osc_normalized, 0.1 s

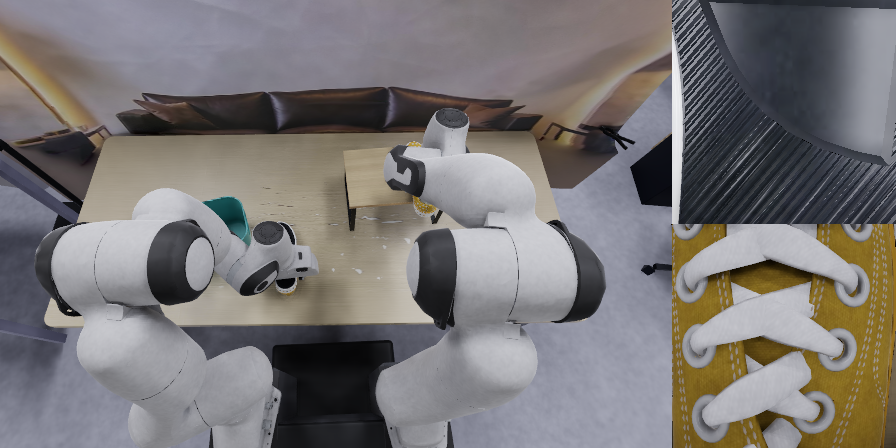R 511 -289 197, 1 -1 -100, 4 -100 1, 77. L 312 118 38, -7 -1 -100, 8 -100 0, 78. Camera -14 -26 1065, 44 -1 -90, -4 -100 -1

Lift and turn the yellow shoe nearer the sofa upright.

[-0.001, -0.002, 0.008, 0.001, 0.004, -0.001, -1.00, 0.000, 0.000, 0.000, 0.000, 0.000, 0.000, -1.00]
